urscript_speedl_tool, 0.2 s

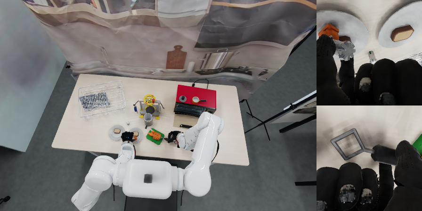R 103 1278 352, -78 57 -27, -22 -65 -73, 17, tips 0 -140 190, 5 -167 184, -4 -127 90, 6 -125 86, 10 -127 69. L -188 1244 358, 22 97 8, -38 1 93, 15, tips -19 146 188, -15 162 177, -11 134 94, -1 132 79, 10 126 67. Camera 1305, 1 89 46, 100 -1 0

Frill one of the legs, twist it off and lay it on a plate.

speedl(in_tool([0.000, 0.000, 0.000, 0.00, 0.00, 0.00]), a=5) # right
rq_move(254) # right
set_thumb([0.000, 0.000, 0.000]) # right
set_index([0.000, 0.000, 0.000]) # right
set_middle([0.000, 0.000, 0.000]) # right
set_ring([0.000, 0.000, 0.000]) # right
set_little([0.000, 0.000, 0.000]) # right
speedl(in_tool([0.004, 0.001, 0.014, 0.00, 0.00, 0.00]), a=5) # left
rq_move(255) # left
set_thumb([0.000, 0.000, 0.000]) # left
set_index([0.000, 0.000, 0.000]) # left
set_middle([0.000, 0.000, 0.000]) # left
set_ring([0.000, 0.000, 0.000]) # left
set_little([0.000, 0.000, 0.000]) # left
